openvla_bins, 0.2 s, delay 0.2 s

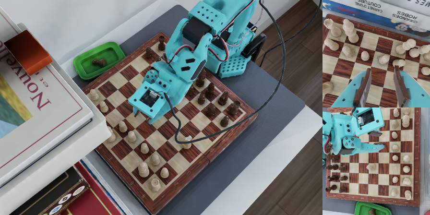R -33 8 507, -47 80 38, -82 -55 14, 18. Camera 573, 0 -44 -90

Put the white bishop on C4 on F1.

124 117 137 122 141 149 38
